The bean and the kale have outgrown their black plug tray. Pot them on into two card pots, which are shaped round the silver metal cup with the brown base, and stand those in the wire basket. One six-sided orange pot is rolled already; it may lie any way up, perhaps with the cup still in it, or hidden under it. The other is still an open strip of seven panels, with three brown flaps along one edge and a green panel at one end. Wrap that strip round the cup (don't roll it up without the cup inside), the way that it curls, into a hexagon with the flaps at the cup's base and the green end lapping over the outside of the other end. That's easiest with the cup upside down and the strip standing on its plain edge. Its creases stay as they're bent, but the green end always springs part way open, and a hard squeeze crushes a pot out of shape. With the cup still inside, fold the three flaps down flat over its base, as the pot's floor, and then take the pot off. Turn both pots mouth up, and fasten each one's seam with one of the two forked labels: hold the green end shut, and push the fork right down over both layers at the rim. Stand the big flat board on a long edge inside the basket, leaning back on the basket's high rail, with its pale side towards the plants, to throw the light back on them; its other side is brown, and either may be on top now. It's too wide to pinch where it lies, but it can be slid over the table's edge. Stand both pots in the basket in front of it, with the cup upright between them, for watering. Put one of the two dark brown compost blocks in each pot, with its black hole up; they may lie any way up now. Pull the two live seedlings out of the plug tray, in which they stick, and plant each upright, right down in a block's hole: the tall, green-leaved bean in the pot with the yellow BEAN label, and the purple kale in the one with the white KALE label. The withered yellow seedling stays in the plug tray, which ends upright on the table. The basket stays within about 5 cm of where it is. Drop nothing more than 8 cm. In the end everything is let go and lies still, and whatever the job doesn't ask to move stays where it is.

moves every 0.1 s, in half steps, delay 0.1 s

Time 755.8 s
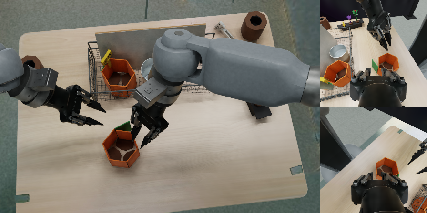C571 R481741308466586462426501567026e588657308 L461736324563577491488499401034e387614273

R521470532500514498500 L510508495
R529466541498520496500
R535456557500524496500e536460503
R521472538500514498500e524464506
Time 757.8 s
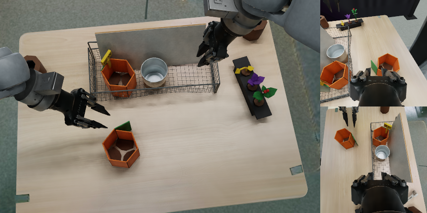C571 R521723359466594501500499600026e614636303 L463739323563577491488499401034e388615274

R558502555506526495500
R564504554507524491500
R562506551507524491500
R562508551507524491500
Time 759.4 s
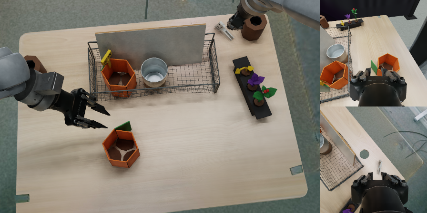C571 R547742397489595529556482581026e600622313 L463739323563577491488499401034e388615274

R494526528502508500500
R490524525502508500500e452504516
R490520521502508500500e452494516
R498512522502504496500
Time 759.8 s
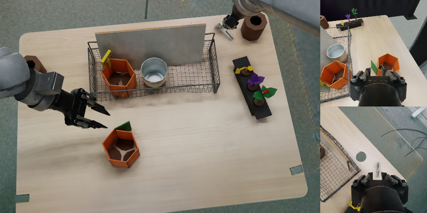C571 R546748402490595530561482577026e593625316 L463739323563577491488499401034e388615274

R498508518
R497510514500504500500
R495512510e471498508
R493510509500504500500e469496507
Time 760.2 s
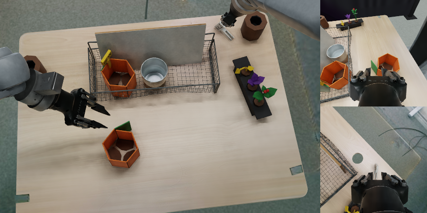C571 R545751405492595531563481575026e587626317 L463739323563577491488499401034e388615274

R499506514
R497502512
R498502504
hold
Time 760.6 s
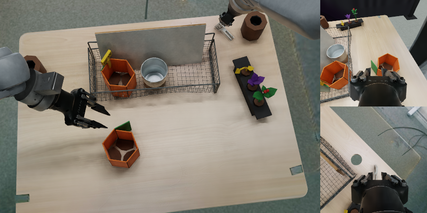C571 R545752406493595531564480575026e583627318 L463739323563577491488499401034e388615275

R496498502
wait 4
R497528510502502500500 L516516497
R497552516 L533530495500498502500
R497548506 L527526492
R501538508 L517522493
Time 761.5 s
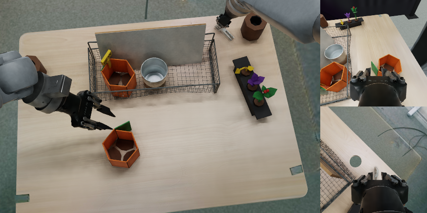C571 R544758408493595532564480574026e579632318 L467742322563577492489499401034e389617277

R503534514 L510526499
R501538508 L508528499
R501532506 L506522503
R503522508 L506516503
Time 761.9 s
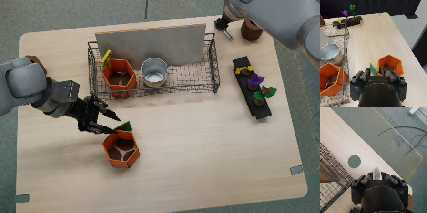C571 R543764409493595531564480574026e574638317 L470746321563577491489498401034e391619279

R503520506 L504514500e500518500
R504518504 L502514502e500516498
R502512504 L500510502
R502506502500502498474 L496506500500500500489
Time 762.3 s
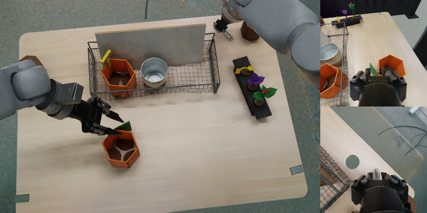C571 R543768411493595532564480574026e570644316 L471749321563577492489498401034e392622279

R502502500500502498474 L498502498500500500489
R502502498500500500483 L497502492500500500481
R502502498500500500494 L495502488500500500486
R502500500500500500494 L495502490500500500480
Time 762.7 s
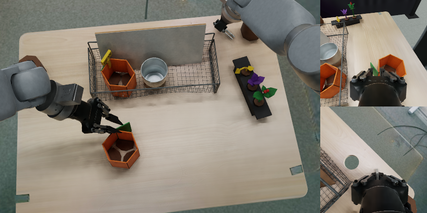C571 R544768411494595532564479574008e569645316 L471750321563577492489498401018e392622279

R502500500500500500494 L497500494500500500486
L496500498500500500494
hold
hold
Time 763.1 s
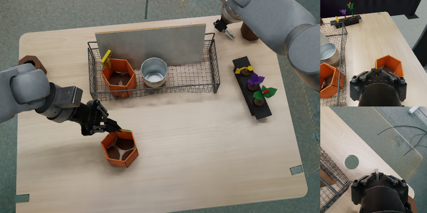C571 R544768411493594532564479574008e569645316 L471750320563577492489498401005e391622278

hold
hold
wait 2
R500454496500500502494
R503406492500500504494
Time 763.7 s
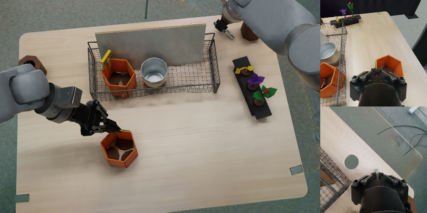C571 R544768410494595532564480574008e572642316 L471750319563577492489498401005e391622278

R504378480498500520494
R503382460497498534494
R509396445495500538494
R501396442495500538494
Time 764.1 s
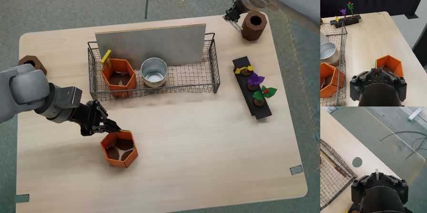C571 R547746406480593531567490573008e592624316 L471750319563577492489498401005e391622278

R473400439503490536494
R461408438511484535494
R446420429513482533494
R440426427513480533494
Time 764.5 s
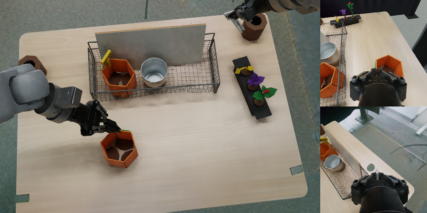C571 R542728395455584532563504578008e613613306 L471750319563577492489498401005e391622278

R441444433512484527494
R449460439510488521494
R449468443508490519494e537514469
R451476444507490517494e532520473
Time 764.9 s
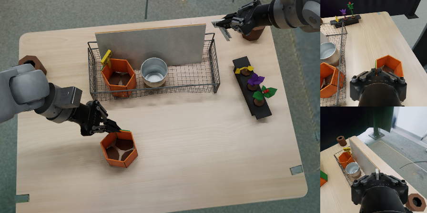C571 R532718384440572533554507584008e623612299 L471750319563577492489498401005e391622278

R449486441505492514494
R447490437505492514494
R464492457503494508494
R466496457503494508494
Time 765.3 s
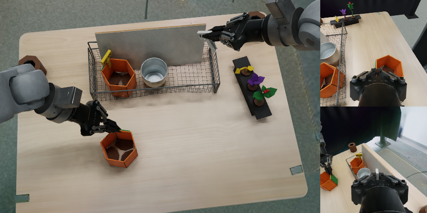C571 R522714373430564533548508587008e628615294 L471750319563577492489498401005e391622278

R458494452505494510494
R449498437505492512494
R464498455503494508494e511522489
R466498455503494510494e511526489
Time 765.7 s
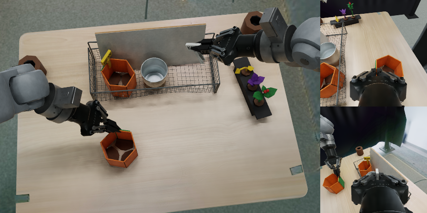C571 R514713363424557531543508590008e630617292 L471750319563577492489498401005e391622278

R460494452505496512494
R449496437505494512494
R464496455503494508494
R464498455503494508494
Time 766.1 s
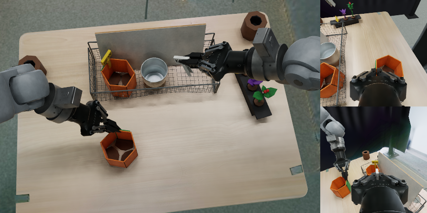C571 R506711353419550531540508591008e631621291 L471750319563577492489498401005e391622278

R458498452505494510494
R449498435503490514494
R466500455501494510494e500526498
R468510457503494510494e496534498
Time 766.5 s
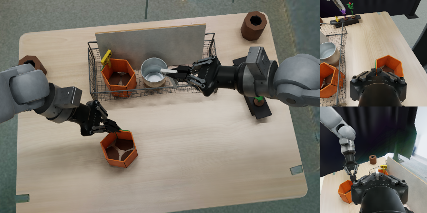C571 R498710344414543529535508593008e631625291 L471750319563577492489498401005e391622278

R458512452507492513494
R453518442507490515494
R453526442506490519494
R457538444508488521494
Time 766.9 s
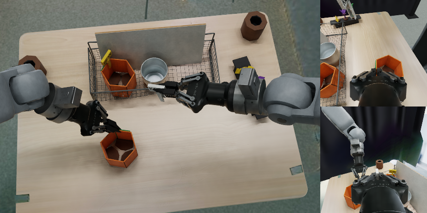C571 R490711335409532526529505596008e628632292 L471750319563577492489498401005e391622278

R464544453508488519494
R465548459508488519494e468578501
R463552459508488521494e466590493
R465552461508490521494
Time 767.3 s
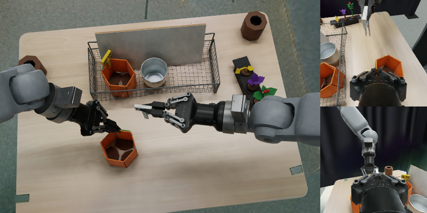C571 R482718325403516519519502598008e622644294 L471750319563577492489498401005e391622278

R464544479505496512494
R464534497
R466520503e481548484
R472516502502498502494e490546477
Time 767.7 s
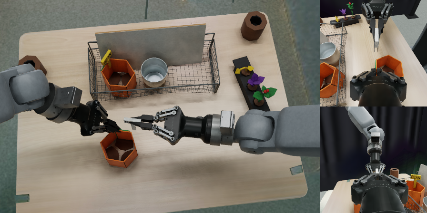C571 R476725321402509516516501599008e616655294 L471750319563577492489498401005e391622278

R480514502
R482512502
R486506501
R494510501e500526480
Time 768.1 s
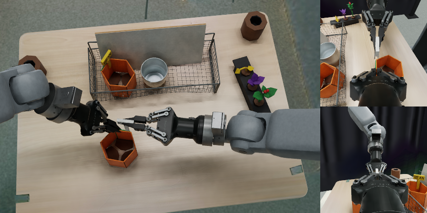C571 R471728321401508515515500599008e613662291 L471750319563577492489498401005e391622278

R498514502e502530472
R502518504
R500516502
R498508502
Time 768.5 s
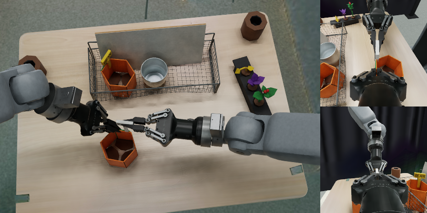C571 R471731321401508515515500599008e613666288 L471750319563577492489498401005e391622278

Re499512490
Re501510490
hold
hold
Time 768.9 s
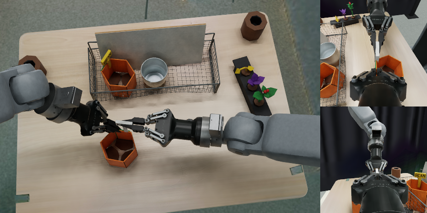C571 R470731321401507515515500599008e613668287 L471750319563577492489498401005e391622278

hold
R502508500
R502512498
R500514498
R498512496e498522480
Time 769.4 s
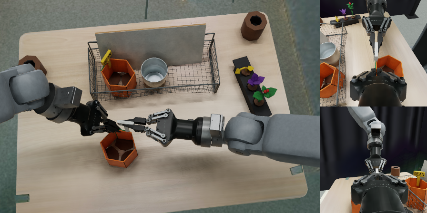C571 R471733321402508516516500599008e613668287 L471750319563577492489498401005e391622278

R498514498e498526476
R500514502
R500512502
R498510500
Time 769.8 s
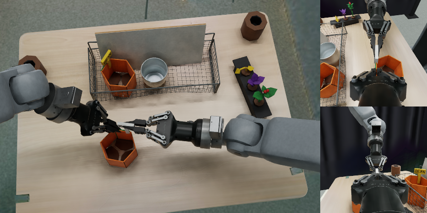C571 R471735321401508515515500599008e612672284 L471750319563577492489498401005e391622278

R498512500e496520482
R498510500e498522478
R500512500
R500512502
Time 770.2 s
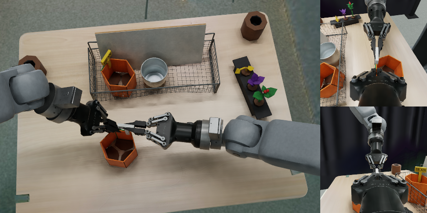C571 R471738321401508515515500599008e611675281 L471750319563577492489498401005e391622278

R498510500
R498510500e495518484
R498512500e494522477
R500512502
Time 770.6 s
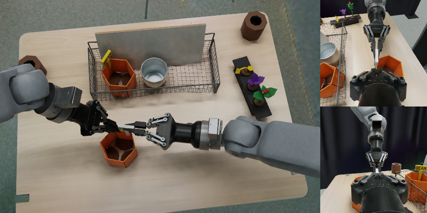C571 R471739321401508515515500599008e611676280 L471750319563577492489498401005e391622278

R500508500
R500506500
R500506500
R502508500e498516480
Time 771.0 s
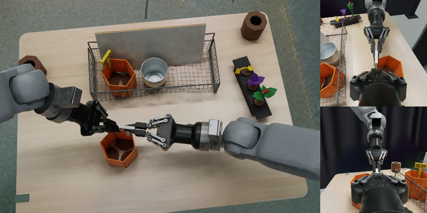C571 R471742321401508515515500599008e610679278 L471750319563577492489498401005e391622278

R502508498e498518476
R502510500
R502508500
R502506500
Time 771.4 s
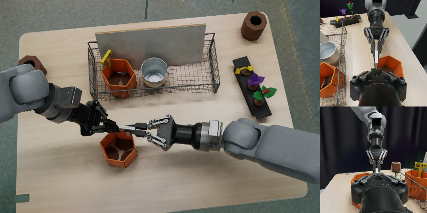C571 R471742321401507515515500599008e609681275 L471750319563577492489498401005e391622278

R500500500
hold
hold
hold
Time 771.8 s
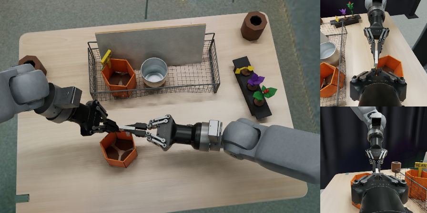C571 R471742321401507515515500599008e609681275 L471750319563577492489498401005e391622278

hold
R502502500500500500520
R500500500500500500520
R500500500500500500517
R500500500500500502505
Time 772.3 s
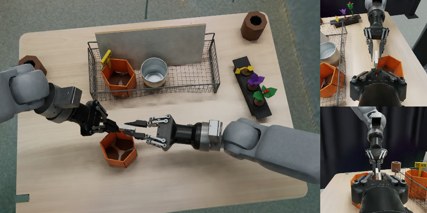C571 R471743321401508515515500599022e610681275 L471750319563577492489498401005e391622278

hold
hold
R498496500
R516474499
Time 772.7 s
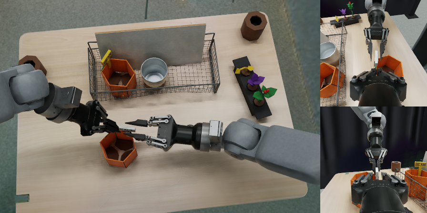C571 R471743321401507515515500599026e610680275 L471750319563577492489498401005e391622278

R536452499
R550440500
R530458501e536484479
R525466512507492487508e533474493
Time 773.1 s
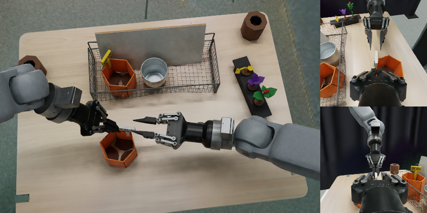C571 R477736321401507515516500599026e617676274 L471750319563577492489498401005e391622278

R532466523512488475508
R539454541516488475506 L504470504500496500497
R531460535514488479500 L507440509500492500497
R526468528512488481500 L511424509500490500497
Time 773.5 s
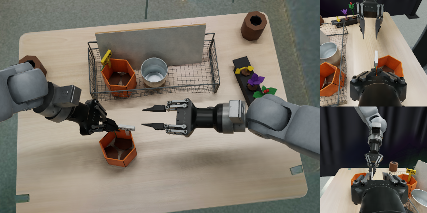C571 R484730325403522509507492599034e624668275 L470746320563577493491498400005e390620277

R528470530512490479508 L517426509500486498497
R528472530512490479508 L519428514500482498497e471484459
R528472530512488481506 L521428518500480498497e473488460
R516482519507494489500 L517454509500488498497
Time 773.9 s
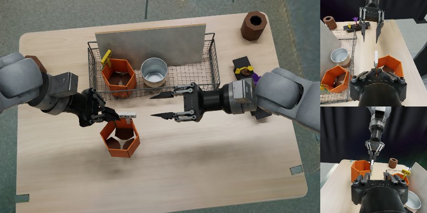C571 R490725330407536503497484599041e627660279 L472732323563577500503498400005e385614270

R518484524507494487500 L519456512500488498497
R524488522510490481500 L519446518498482500497
R529478537512490481500 L522432526500480500497
R537480541512490481507 L528436528500480500497
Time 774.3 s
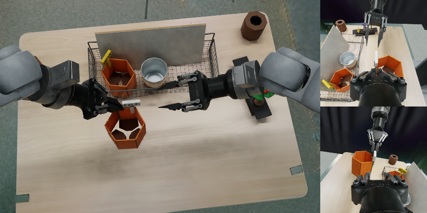C571 R493723333410545500490480598041e628655282 L475724326563577506513497401005e382612266

R546484550512490479507 L532442531500478498497e493502487
R548486552510492479505 L530448531500480498497e495506492
R548492554510492481509 L531458533500480498497
R551498557509492483508e491488517 L535464537500478500497
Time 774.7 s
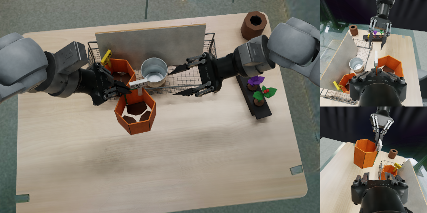C571 R501720341418557497480475595048e628649286 L480712333562577516528497404005e381611264

R553502561509492483506e489492517 L537464539500478500497
R533498541507496491500 L524476522500488500497
R531496541507496489508 L526482528500486500497
R544502546507492485508 L532482543500478500497
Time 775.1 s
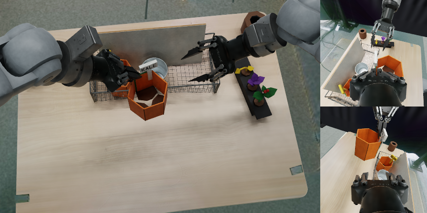C571 R511721351425567496471473592056e626646290 L486705341559577526543497410005e383610268

R553500563509492483506 L544474550500478500497e532482543
R534502543507496489500 L526486530500488500497e526474530
R535502539505496488507 L521492534500486502497
R544506544507492485507 L523496542498478500497
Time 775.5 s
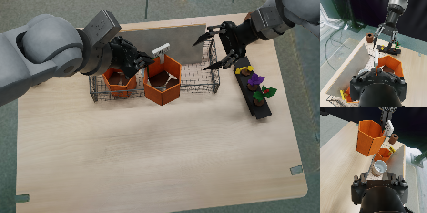C571 R519721360433574496464472589064e623643294 L493702348555577533554497416005e388608274

R553502561510492481506 L538490547500478500497
R535500539505494488500 L521494532500486500497e532476531
R535500539507494489508 L522506526500486500497e533476531
R546506546507492485507 L517518536500478502497
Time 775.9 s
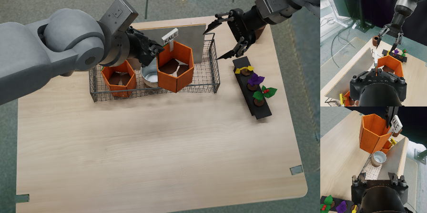C571 R528722368441580496456471585071e620640298 L499700356551577540565496424005e394607281

R553502559510492481505 L527524536500476500497
R535500541507496489500 L518514524500486500497
R535502537505496488508 L514524521500486500497e532498527
R546506544507492485508 L516540527500478500497e539508533
